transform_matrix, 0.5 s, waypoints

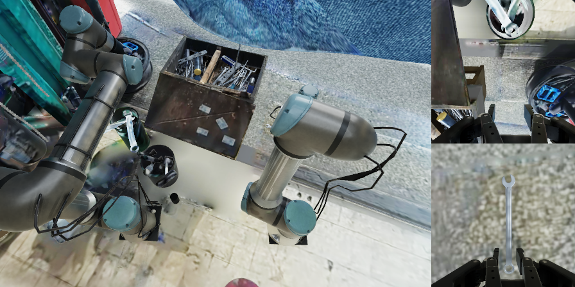R 460 -393 18, -2 -5 -100, 92 -39 0, 31. L 539 334 384, 40 -13 -90, 32 95 0, 51. Camera -175 -9 1088, 47 0 -88, 2 -100 1
right matrix: 0.394 0.919 -0.022 0.460 0.917 -0.394 -0.051 -0.393 -0.056 0.000 -0.998 0.018; gripper: 0.031
left matrix: -0.857 0.319 0.405 0.539 0.289 0.948 -0.135 0.334 -0.426 0.002 -0.905 0.384; gripper: 0.051

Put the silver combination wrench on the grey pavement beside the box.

right matrix: 0.394 0.919 -0.016 0.461 0.917 -0.394 -0.052 -0.393 -0.054 0.006 -0.999 0.106; gripper: 0.039
left matrix: -0.857 0.319 0.404 0.539 0.290 0.948 -0.135 0.334 -0.426 0.002 -0.905 0.384
